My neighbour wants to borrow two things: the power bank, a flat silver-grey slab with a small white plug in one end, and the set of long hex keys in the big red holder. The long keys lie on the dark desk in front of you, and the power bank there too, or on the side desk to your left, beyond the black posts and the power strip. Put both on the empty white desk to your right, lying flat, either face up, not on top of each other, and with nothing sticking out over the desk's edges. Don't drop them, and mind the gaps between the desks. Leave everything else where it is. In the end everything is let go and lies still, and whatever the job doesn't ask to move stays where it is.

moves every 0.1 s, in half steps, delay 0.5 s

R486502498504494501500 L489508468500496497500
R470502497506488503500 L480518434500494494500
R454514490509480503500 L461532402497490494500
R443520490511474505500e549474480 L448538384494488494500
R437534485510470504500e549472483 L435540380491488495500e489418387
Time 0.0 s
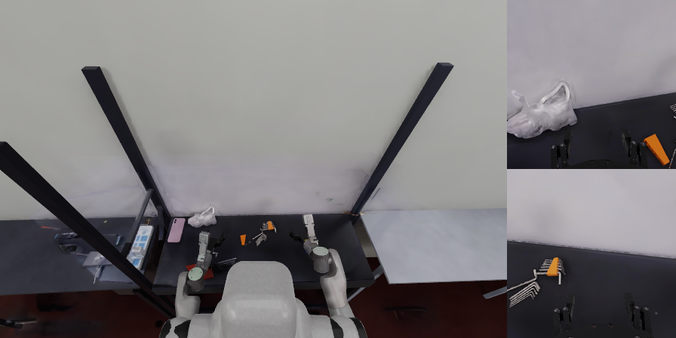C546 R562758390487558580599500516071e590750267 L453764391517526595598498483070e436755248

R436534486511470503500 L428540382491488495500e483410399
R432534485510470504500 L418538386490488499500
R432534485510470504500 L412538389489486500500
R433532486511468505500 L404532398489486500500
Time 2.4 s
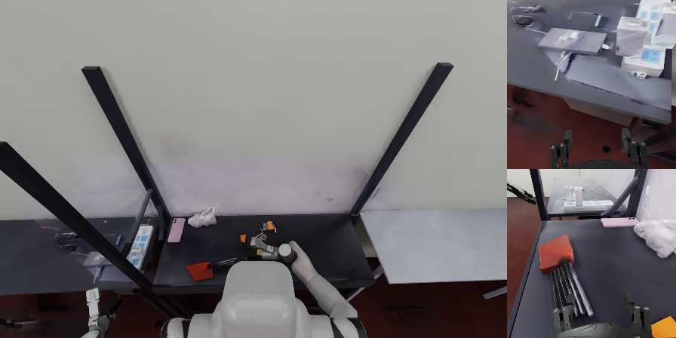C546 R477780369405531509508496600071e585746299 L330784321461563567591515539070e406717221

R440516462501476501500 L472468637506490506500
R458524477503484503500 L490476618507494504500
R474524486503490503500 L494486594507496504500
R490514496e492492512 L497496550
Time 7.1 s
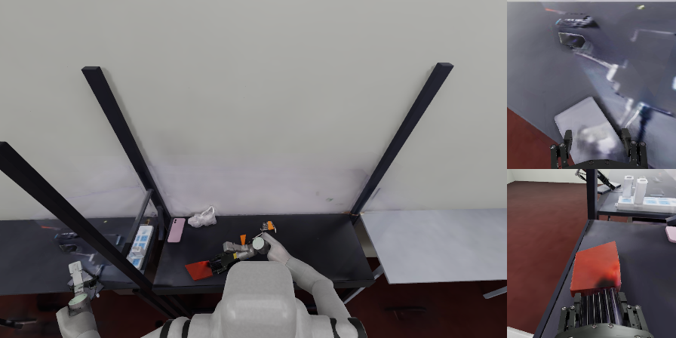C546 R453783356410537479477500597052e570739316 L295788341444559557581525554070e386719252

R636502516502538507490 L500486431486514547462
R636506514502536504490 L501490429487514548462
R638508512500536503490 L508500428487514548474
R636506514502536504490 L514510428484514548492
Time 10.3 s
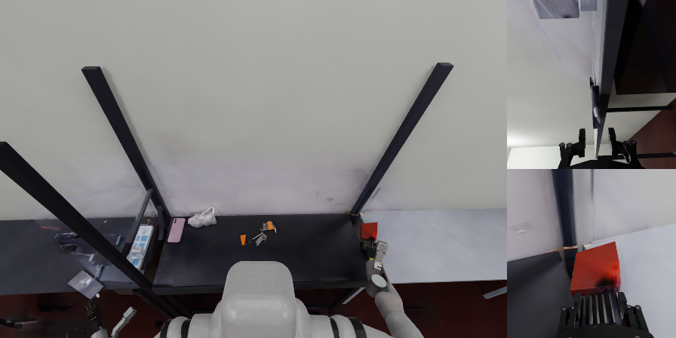C546 R663780383538530588592498461052e625717261 L313791317440501580500600500032e397729242

R539496517500510503490
R514494508
R502496504
hold
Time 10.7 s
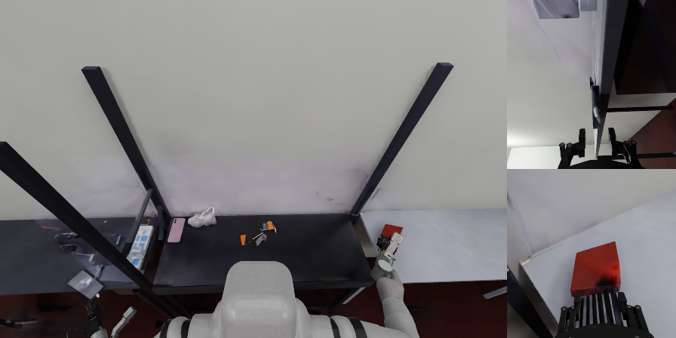C546 R688781385562537570575499434052e623723271 L313791317440501580500600500032e397729242

R501496501
hold
hold
R514510508 L488502519
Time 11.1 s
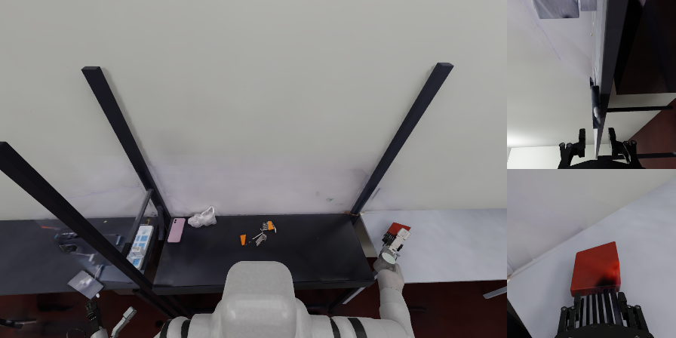C546 R695781388566538565570501429052e621725279 L313791317440501580500600500032e397729242

R527524515503500497490 L474502539
R530538515504504496490 L469498547
R524548515504504498490 L469496545
R510542512 L482498527501500501468
R503530508 L493498510501500501468
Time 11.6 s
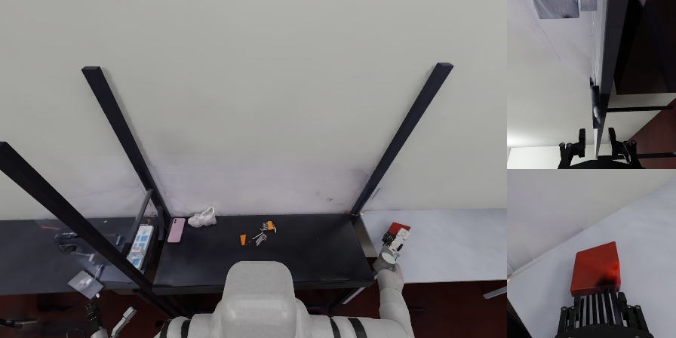C546 R696781388566538565570500429052e620725280 L313791318440501580501600499032e397730243

R499514504501502499518 L500502500500500500480
R496510502500502500518 L501500499500500500488
R496508499499500501516 L501500499500500500488
R496510499499500501505 L500500500500500500488
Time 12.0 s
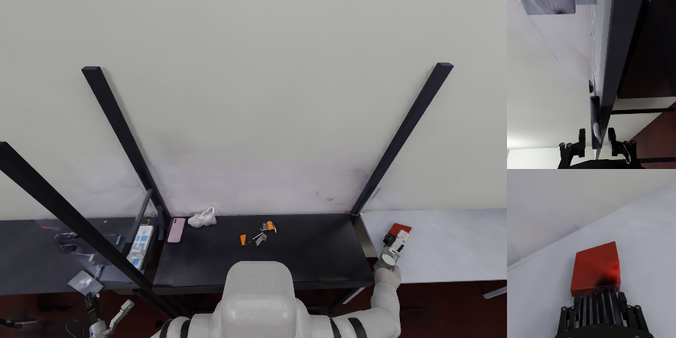C546 R701788391567535565570499429052e616728290 L307791326441501580500600500026e396733251

R494510497
R494510497
R497510497
R500508497
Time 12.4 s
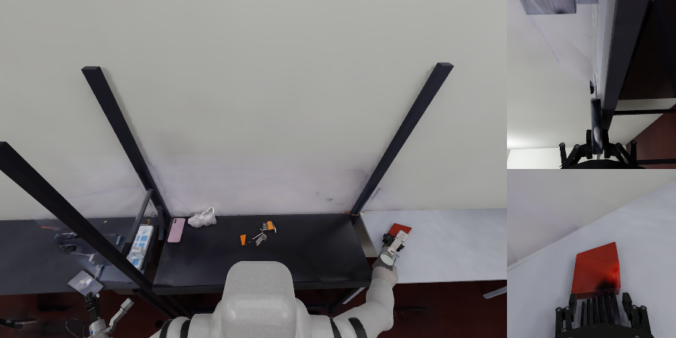C546 R702790392568533565569500428067e613729295 L307791326441500580500600500013e396733253

hold
R491486495
R486472489
R482452475 L500488497
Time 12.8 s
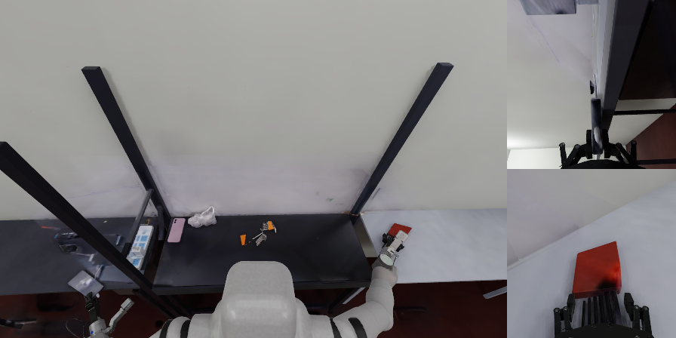C546 R702790392568533565569500428069e613729295 L307791326441500581500600500013e396733253

R479440467 L500476497
R478442471 L500464497
R481452474 L500462497
R491474483 L501476499
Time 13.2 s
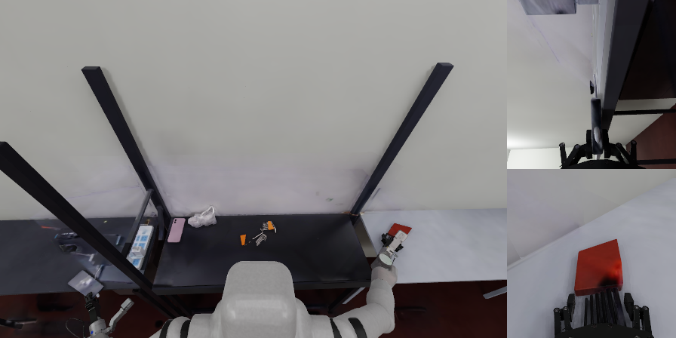C546 R700789391568534565569501427069e614729292 L307791326441500581500600500013e395733252

R501492493 L500490500
R504500496 L501496501
R506498497 L499496501
R506498497 L499496501
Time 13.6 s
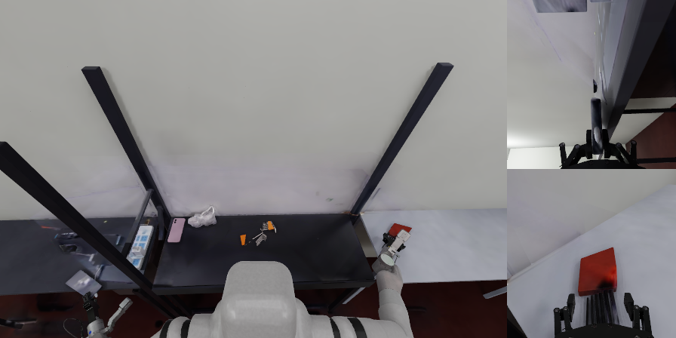C546 R695778387568534565569501427069e621726278 L307787326440501580501600500013e394730248

R506498497 L499496501
R504498498 L500496503
L501496501
hold
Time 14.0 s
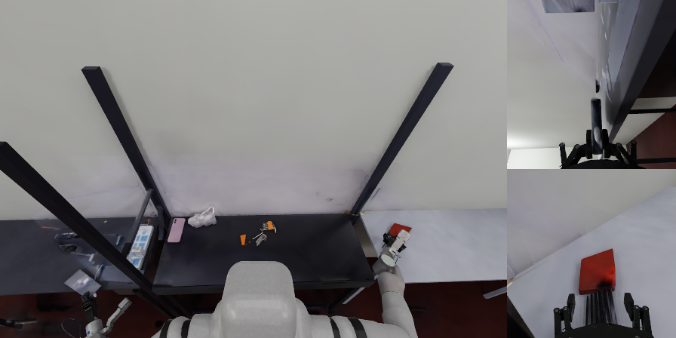C546 R694777385568534565569500428069e622724274 L307786325441501580501600499013e394728246

hold
hold
hold
R476494496503496503500 L517490483500498500490
R452490493507492504500 L535478467503496500490
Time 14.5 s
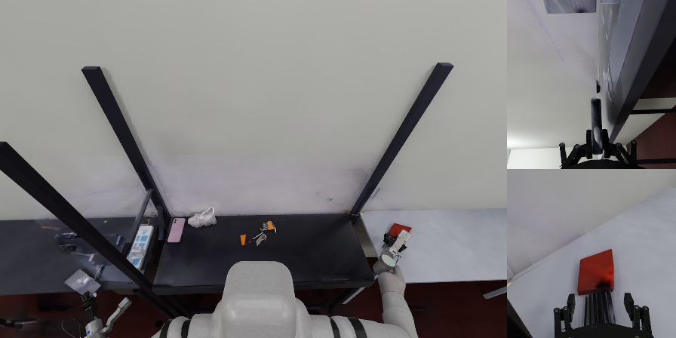C546 R695776385568534565569500428069e622723274 L307785326441500581500600500013e394727245

R416496492513484510500 L571476443504496498490
R391508490517480514500 L596474428
R380514490517478517465 L611478424501498496490
R377520490516478518465 L611478424504498496490
R377518490515478519475 L617480426504502496490
R377520490515480522492e472524454 L616482428503502494490
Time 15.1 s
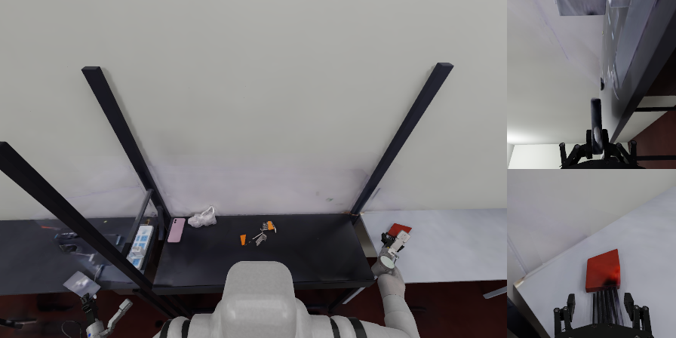C546 R688774385564533569572506431069e623723270 L312781321439498579500600502013e395723239

R377516490515480522500e468528458 L619486431501506493490
R377516490513482524500 L623490435501508493490e578466439
R380512490510482524500 L624494439501512493490e586472444
R377510490509482525500 L622494442503512491490
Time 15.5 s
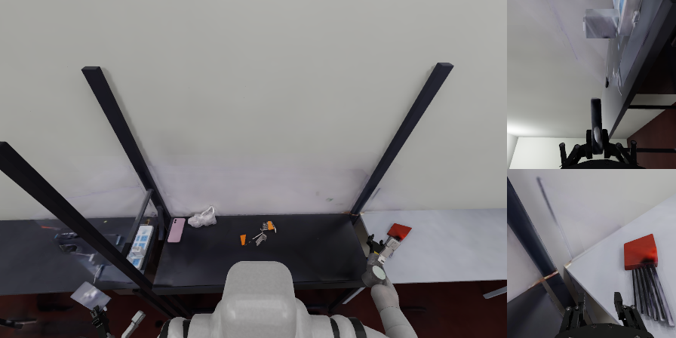C546 R662775385547528584581525447036e621723259 L336775306438496579501600506013e404712220

R377510488509482525500 L626500454500520492490
R377508488508482524500 L631504464498528490490e557472472
R377506485506482525500e465522473 L633510483497534489490e553482479
R377502485506482528500e464522474 L627512494497536492490
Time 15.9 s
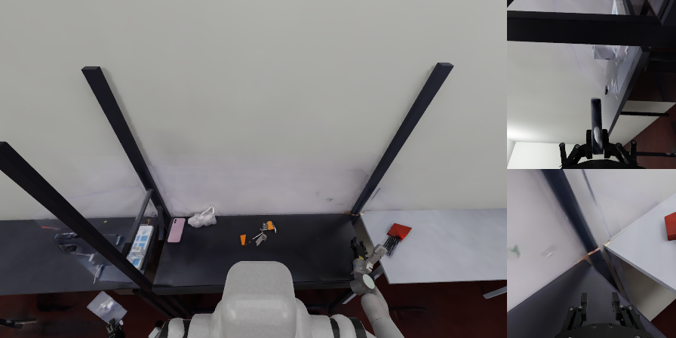C546 R640777384532526591582540460034e617726252 L358772295443497582504600507013e414704210

R381502480504482528500 L629512524497544492490
R378502480504482528500 L626518542496548493490e494506503
R378500478504482528500 L618514565497550494490e493520504
R376498476501482528500 L604510579498544496490
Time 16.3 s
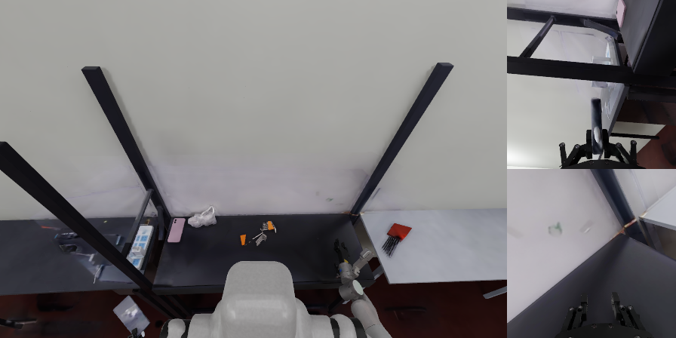C546 R615778382515524596579556474034e613729248 L385772288459499591511599506013e425699204

R381496475501482528500 L600502592500542500490
R379492473501480528500e464518483 L601500596501540501490
R379492470499480530500e463518481 L597494601503536500490
R382490470499482530500 L596492602504534501490
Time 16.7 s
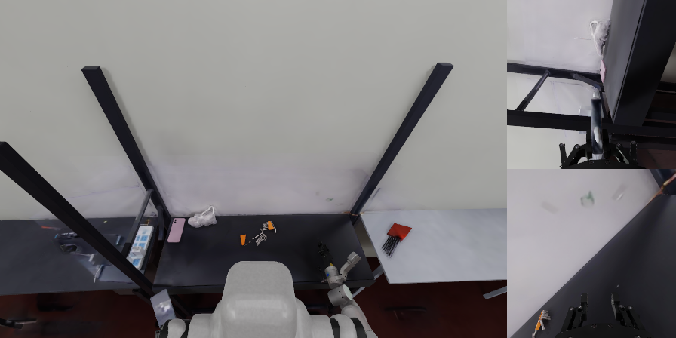C546 R591777379498522598569571486034e608732243 L411775293491504600517599498013e425698204

R382490468498482531500 L596486602506530503490
R383486466498480531500 L596482602506526503490e487570537
R385482465497480530500 L597474601507520504490e495574540
R385480465497480530500 L600470601510518504490
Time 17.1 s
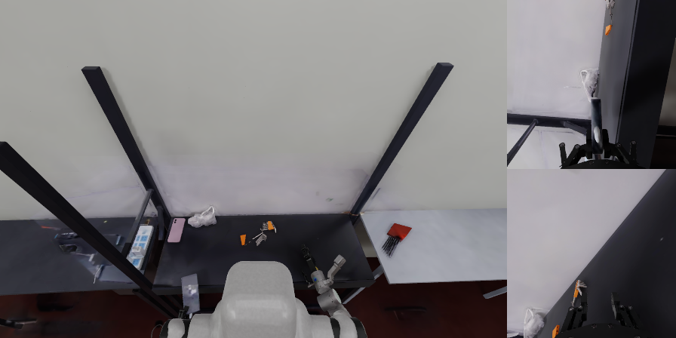C546 R567776374480519596555583495034e603735241 L431777311520506598515599491013e419705208

R384478462498480531500e462518491 L602468599510516504490
R386478460498480531500e459518491 L600466598511514505490
R389478460495480531500 L603458592511510505490
R389478460494480530500 L604456591511506505490
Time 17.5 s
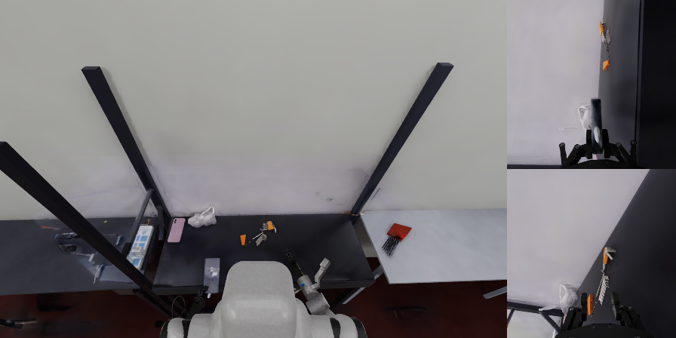C546 R543774368463514592536593500034e597737239 L450776331539506592509599489013e414717215

R409478477496486524500 L589458571511502503490
R430482492498490517500 L572462555510500501490
R465488499500494508500 L540482527
R487494502 L517490511
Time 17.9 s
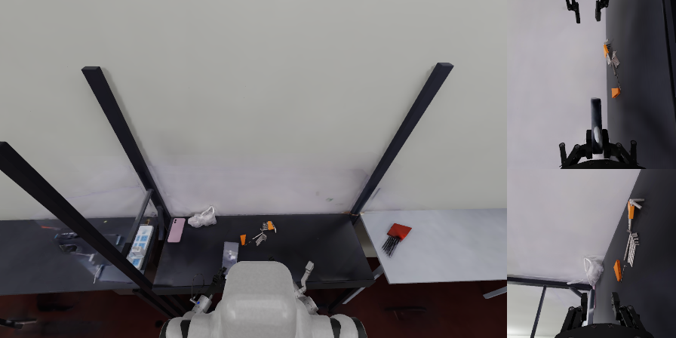C546 R520770359448507585515599502034e591740238 L470773350548505588503600493013e415732225

L503498503
L504498501
R497498500 L504498501
R497498500 L504498501
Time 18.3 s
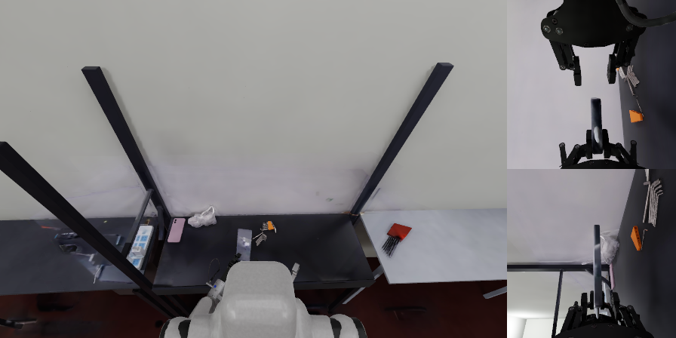C546 R504767355439501579501600500034e586743239 L485766362549501587500600499013e422744234

hold
hold
hold
hold
R488498522
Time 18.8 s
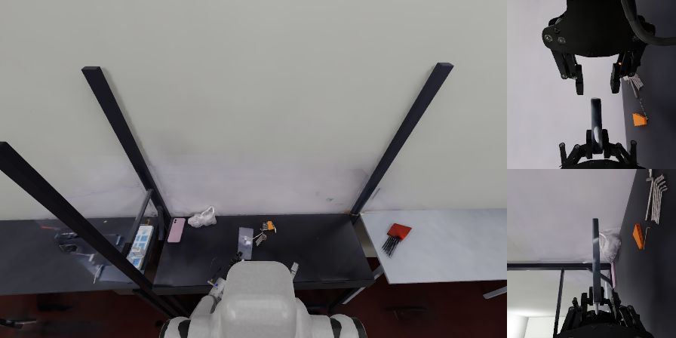C546 R504767355439500579500600500034e586744240 L486766363549501587500600499013e423745235

R476498543
R472492556
R473492554
R484494532500500500466
R495494511500500500466
R500498500499500501478
R500498500500500500488
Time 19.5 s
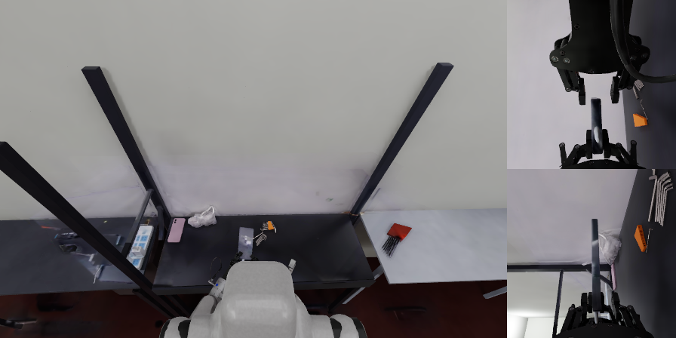C546 R500767360438500579500600500034e583746243 L487766363549500587500600499013e423745236

R500498500500500500488
R500498500500500500488
hold
hold
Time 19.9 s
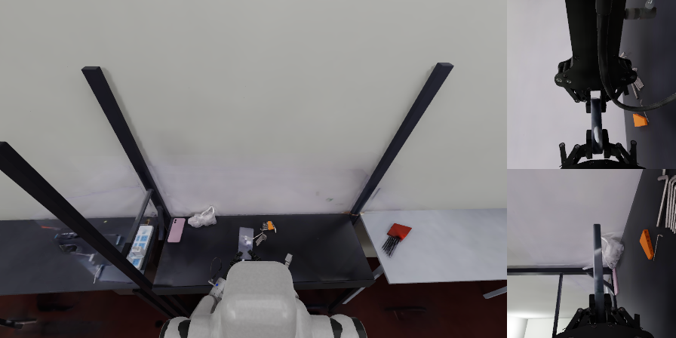C546 R498766365438500579500600500013e580749248 L487766363549500587500600499013e423745236

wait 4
L499500499500500500526
L499500499500500500526
L500500500500500500521
L500502500500500500505
hold
hold
hold
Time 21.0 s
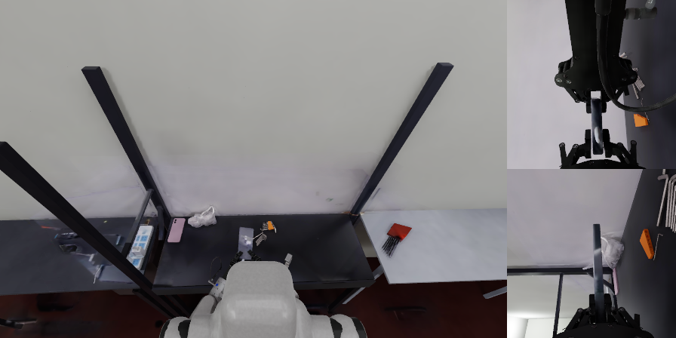C546 R498766365438501579500600499013e580749248 L487765363549500587500600500033e423745236

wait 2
L487500479
L476500458
R537502502501502501490 L470504450
R574502504503504503490 L472504451
R615510501503510500490 L484502471
R632512498504514501490 L496502490
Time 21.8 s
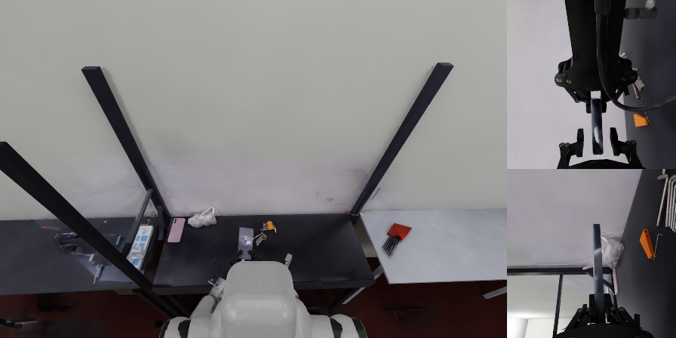C546 R498766365438501579500600499013e580749248 L486765363549500587500600500037e423744235

R640516492503516500490
R641518488503516500490
R640516484503516497490e526464458
R638518480501518496490e517466459
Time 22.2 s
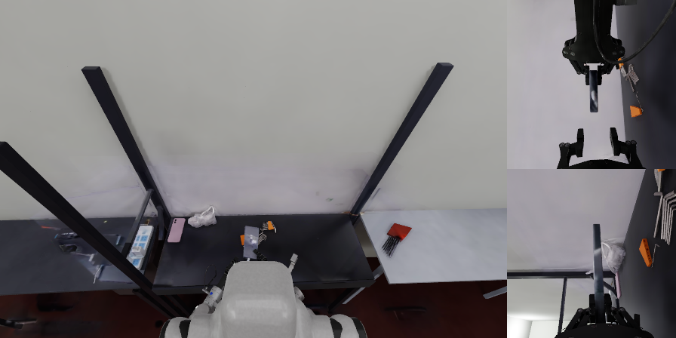C546 R507765366441498580497600501013e584747246 L481766354549500587500600500037e419738229

R641516477501520499490
R639516472503520497490
R638516471501522496490
R639516470500522494490
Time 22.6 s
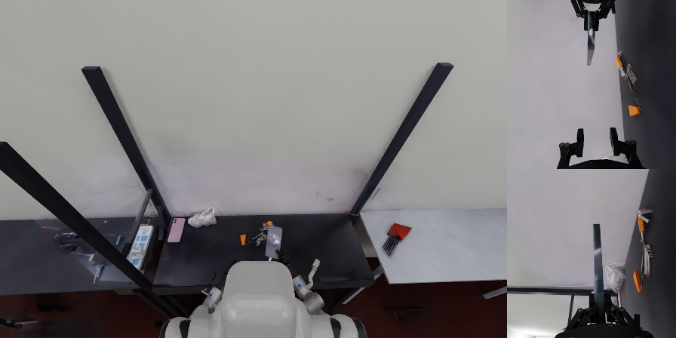C546 R539766365452493587496600506013e593739239 L481766354549500587500600500037e419737228

R638516465500522494490
R638514465500524494490e494482475
R638514463500524494490e488488478
R639512461500526494490
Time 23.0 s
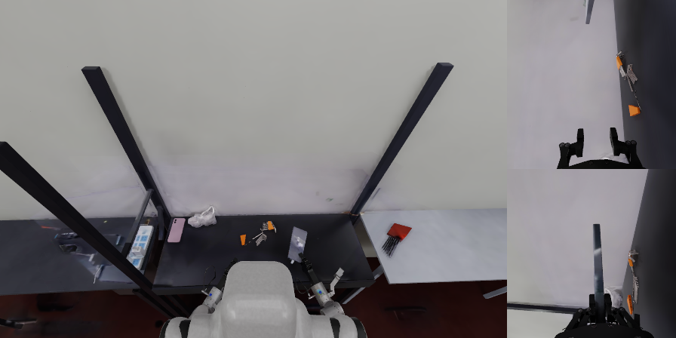C546 R563767361464490593497600510013e596734233 L481766354549500587500600500037e419737228

R638514460500526494490
R636512458500528494490
R636512458497528494490
R636512458497528494490
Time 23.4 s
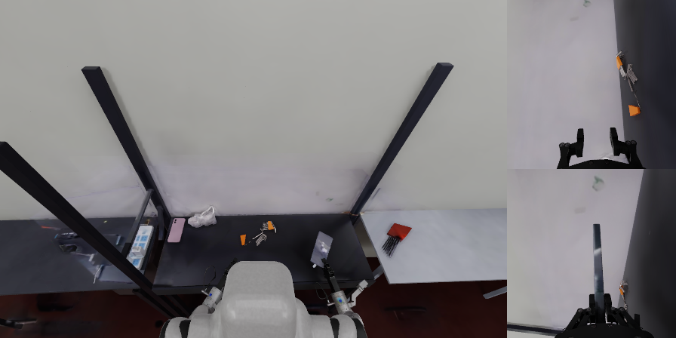C546 R591769355479490597502599511013e597729228 L481766354549500587500600500037e419737228

R638512460497528497490e490512504
R638510463497530497490e492518512
R639510464499532499490
R638512465499532501490
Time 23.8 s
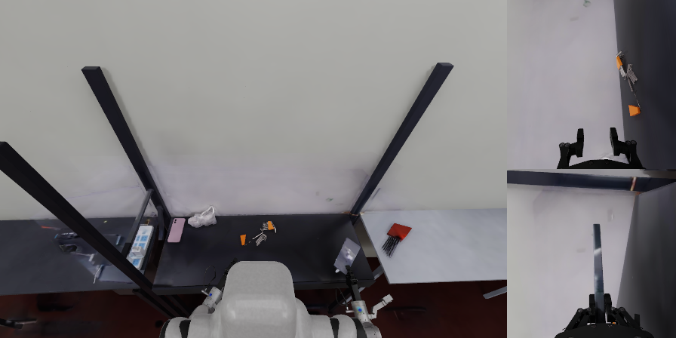C546 R619771347498490599507599510013e596727226 L481766354549500587500600500037e419737228

R639512472497532503490
R640512478496532504490
R640516487497532509490
R640518492497532511490e519532562
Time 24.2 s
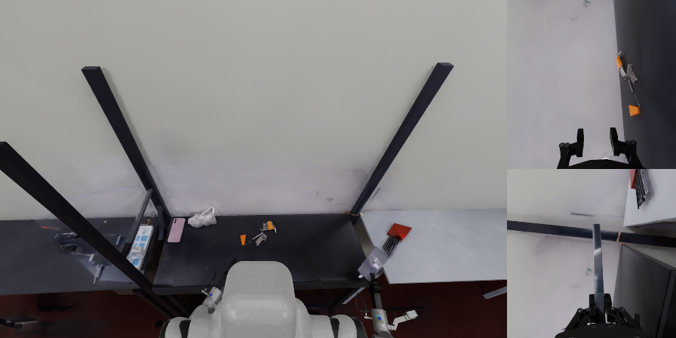C546 R646774339518492598511599506013e596729227 L481766354549500587500600500037e419737228

R610522503500526511490e513532565
R582520509504520510490
R543512510503508506490
R517498508
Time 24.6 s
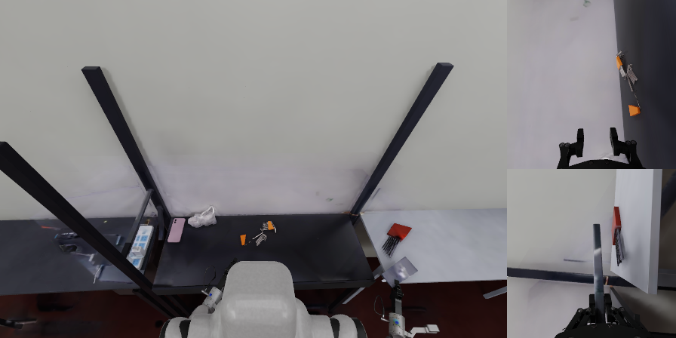C546 R674778332541496591508600501013e598732233 L481766354549500587500600500037e419737228

R504494504
R503496503
R503496503
R503496503
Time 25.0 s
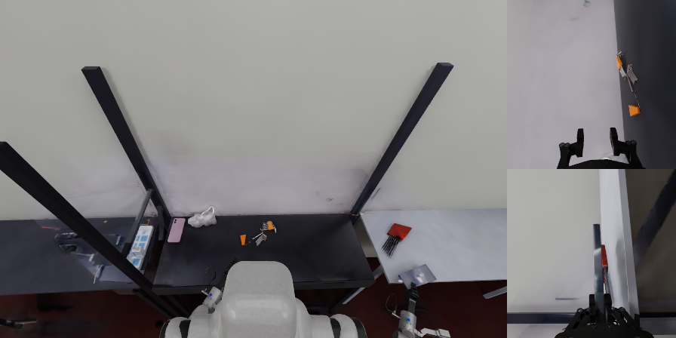C546 R693784332556501583500600499013e601737243 L481766354549500587500600500037e419737228

R501496501
hold
hold
R500524500
R500548503
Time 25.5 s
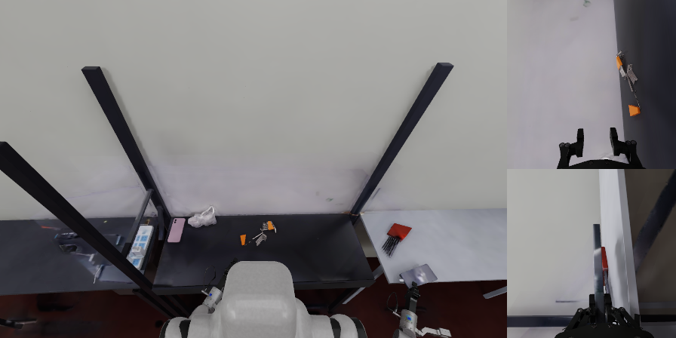C546 R694784332556500583499600500013e602737245 L481766354549500587500600500037e419737228

R500554503
R503542506
R504522504500502500520
R502506504500502500520
R501500501500502500516
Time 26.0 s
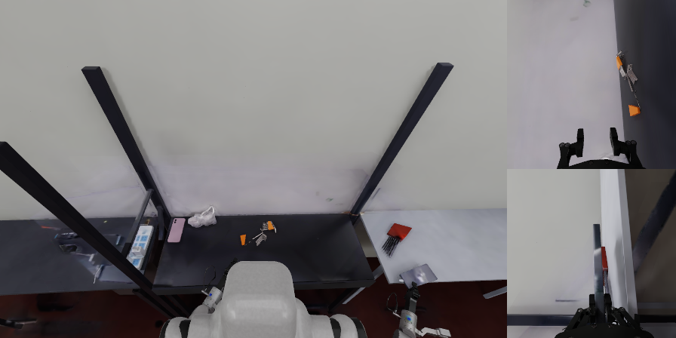C546 R694787332555500583500600500013e603738247 L481766354549500587500600500037e419737228

R500504497
R498506496
R498508496
R498508496
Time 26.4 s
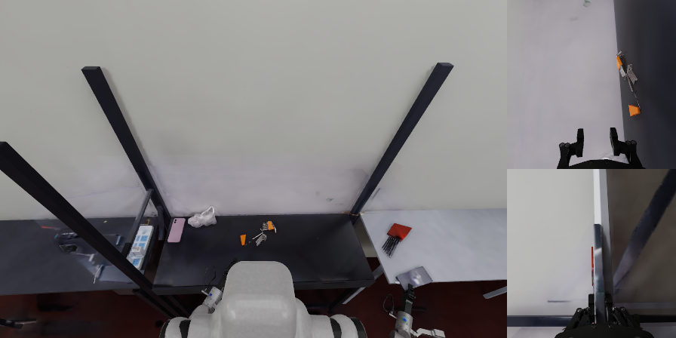C546 R694793333556500583500600500022e604740254 L481766354549500587500600500037e419737228

R500504497
hold
R482500475
R466500449
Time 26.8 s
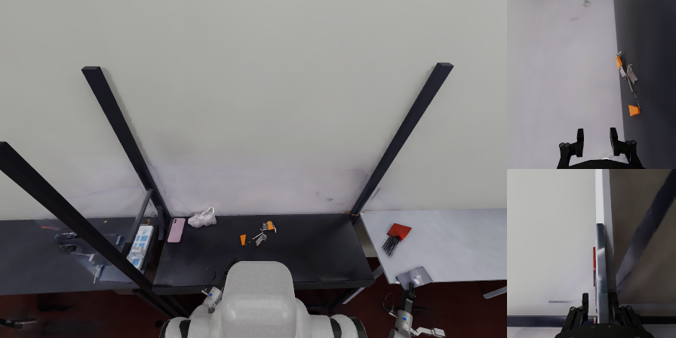C546 R694793333556499583500600501031e604740254 L481766354549500587500600500037e419737228

R469504443493498496500
R479498455490498490500
R502490480481492476500
R517492497474488467500
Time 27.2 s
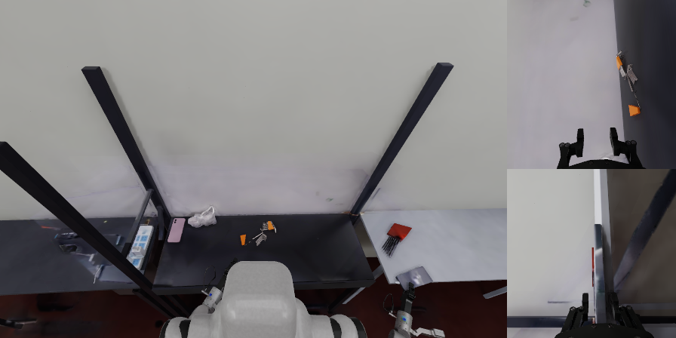C546 R694793333556499583500600501031e603740253 L481766354549500587500600500037e419737228

R527488506468486461500
R526490511468486461500
R523492508468484461500
R523496505465482461500
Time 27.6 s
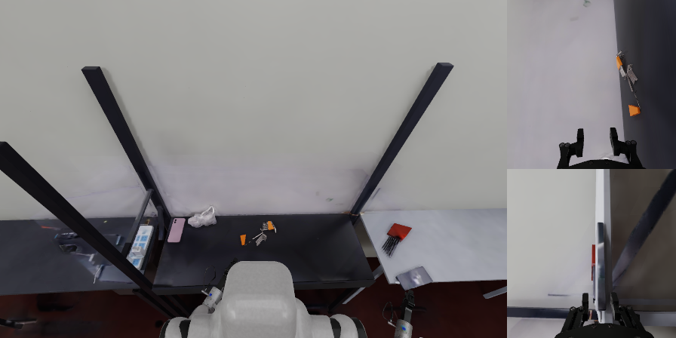C546 R689793324555501583506600495031e600738244 L481766354549500587500600500037e419737228

R520494505464482463487
R520492502465482464487
R516494498465480464491
R515494495465480464500
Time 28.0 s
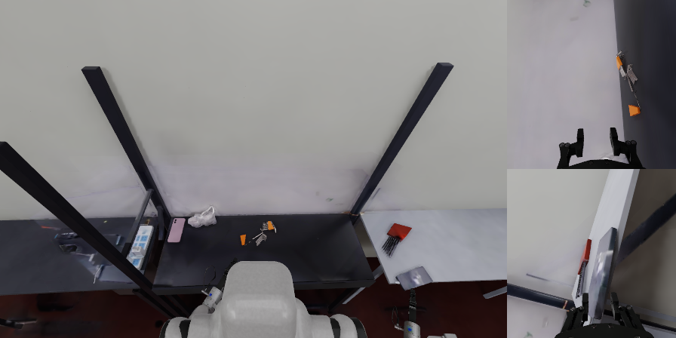C546 R693791324548506588533591476031e607734245 L481766354549500587500600500037e419737228

R515494495465478464500
R515492495464478463500
R520490494465480461500
R515492493465478464500e521466498
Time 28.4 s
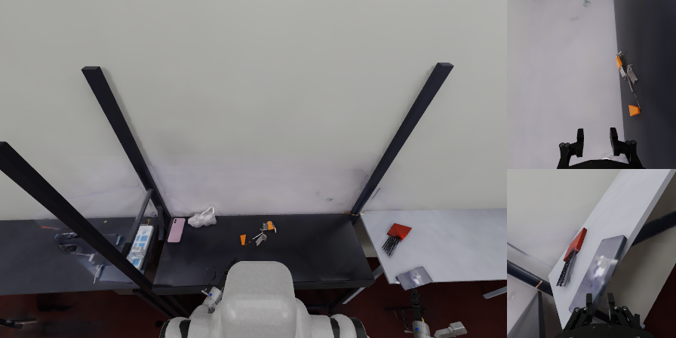C546 R697791325539517590559570461020e613728247 L481766354549500587500600500037e419737228

R517494497467478465500
R524486501469478463500
R520494508475482468500
R517500514481486476500
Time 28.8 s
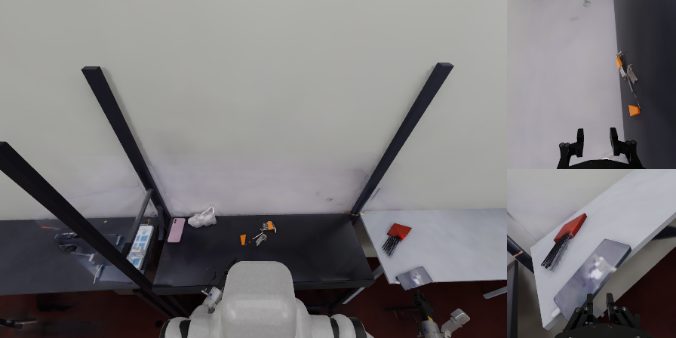C546 R700790324533530590581541457019e619721247 L481766354549500587500600500037e419737228

R507502513491492489500
R504494510
hold
hold
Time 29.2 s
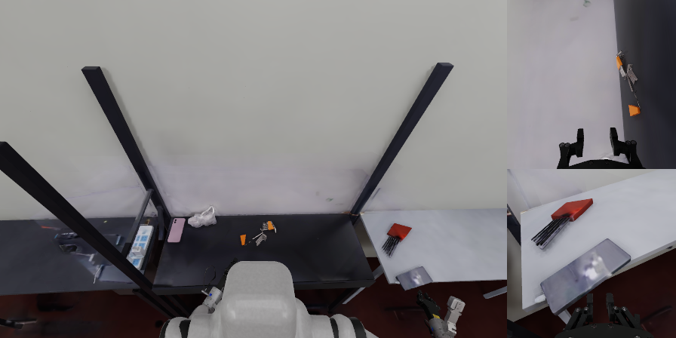C546 R704789323529542586593509465019e623715248 L481766354549500587500600500037e419737228

hold
R499510516499500499481
R498522528499500499481
R493516540501500501490
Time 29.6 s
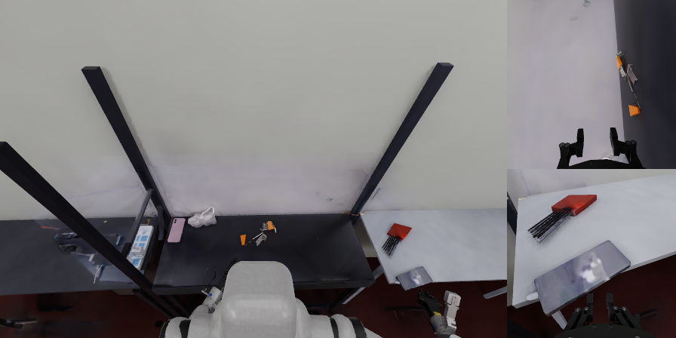C546 R705789325528545585595500468019e624714250 L481766354549500587500600500037e419737228

R491510541
R487506546
R486502553
R483500556
R484498557
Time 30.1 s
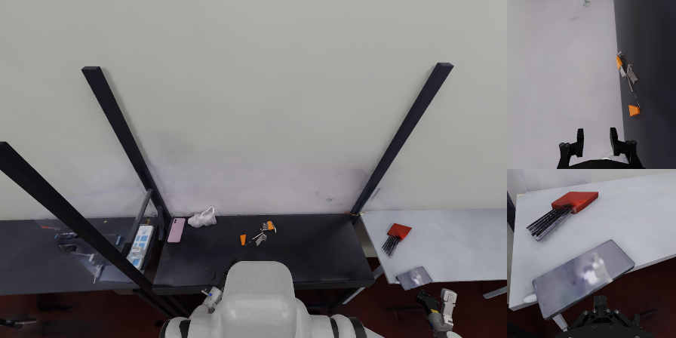C546 R705791328528546584595499469000e624715252 L481766354549500587500600500037e419737228

R490498537
R495496517
R500500503
hold
